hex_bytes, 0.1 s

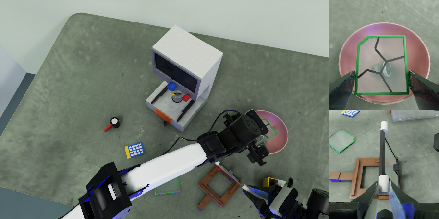R 230 697 70, -61 58 54, 69 7 72, 12. L 270 690 232, 67 64 37, 48 1 -88, 68. Camera 787, -1 91 42, 100 1 0

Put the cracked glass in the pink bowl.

800800800800800800EE07FC800804800800800B36
